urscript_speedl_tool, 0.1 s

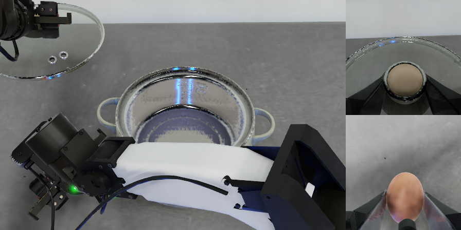R -199 566 394, -48 72 50, 58 -17 80, 42. L -252 401 620, 2 53 85, 100 1 -3, 46. Camera 617, 0 73 69, 100 0 0

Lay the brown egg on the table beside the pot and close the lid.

speedl(in_tool([0.008, 0.001, 0.071, 0.00, 0.00, 0.00]), a=5) # right
rq_move(154) # right
speedl(in_tool([0.000, 0.000, 0.000, 0.00, 0.00, 0.00]), a=5) # left
rq_move(255) # left
